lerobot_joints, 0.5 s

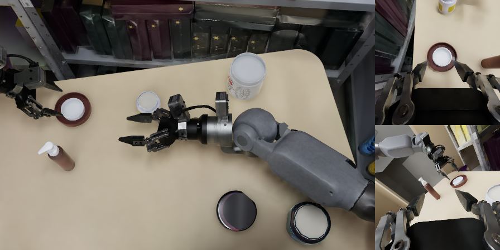R joints -17 70 -44 78 69 -12 -36, 389 266 102, -10 99 -11, 85 3 -52, 79. L joints 136 19 -75 -69 -49 -11 62, 454 459 49, 15 -50 -85, -96 -29 0, 68. Camera 97 78 928, 36 5 -93, 14 -99 0
{"right_j1.pos": -16.9, "right_j2.pos": 70.1, "right_j3.pos": -44.1, "right_j4.pos": 78.4, "right_j5.pos": 69.4, "right_j6.pos": -12.3, "right_j7.pos": -35.5, "right_grip.pos": 89, "left_j1.pos": 136.1, "left_j2.pos": 18.6, "left_j3.pos": -75.1, "left_j4.pos": -68.9, "left_j5.pos": -48.8, "left_j6.pos": -11.2, "left_j7.pos": 62.4, "left_grip.pos": 77}

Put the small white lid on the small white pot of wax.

{"right_j1.pos": -16.9, "right_j2.pos": 70.1, "right_j3.pos": -44.1, "right_j4.pos": 78.4, "right_j5.pos": 69.4, "right_j6.pos": -12.3, "right_j7.pos": -35.5, "right_grip.pos": 88, "left_j1.pos": 138.6, "left_j2.pos": 19.8, "left_j3.pos": -74.7, "left_j4.pos": -70.3, "left_j5.pos": -49.3, "left_j6.pos": -11.3, "left_j7.pos": 58.9, "left_grip.pos": 77}
